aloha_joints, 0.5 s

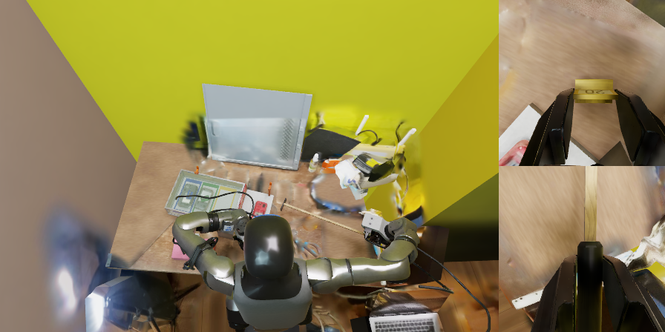R joints 3 -101 32 27 47 -22 60, 158 -379 97, 13 26 -96, 88 -47 -1, 18. L joints -82 57 -95 -23 -7 5 -61, 150 58 48, -34 -16 -93, -45 90 1, 34. Camera -143 41 1156, 50 1 -87, -3 -100 -2
[-1.434, 0.994, -1.661, -0.407, -0.129, 0.085, -1.065, 0.41, 0.053, -1.757, 0.554, 0.464, 0.829, -0.385, 1.054, 0.22]

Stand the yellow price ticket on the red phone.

[-1.458, 0.988, -1.586, -0.323, -0.257, 0.204, -1.051, 0.00, 0.053, -1.757, 0.554, 0.464, 0.829, -0.385, 1.054, 0.00]
